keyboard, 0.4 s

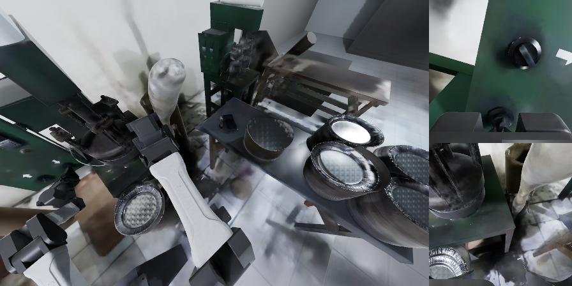R -223 440 266, -46 65 61, 80 1 60, 74. L -825 648 266, -68 1 74, -23 -95 -19, 9. Camera 674, 0 82 57, 100 0 0

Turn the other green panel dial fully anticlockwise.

L> j1 x4
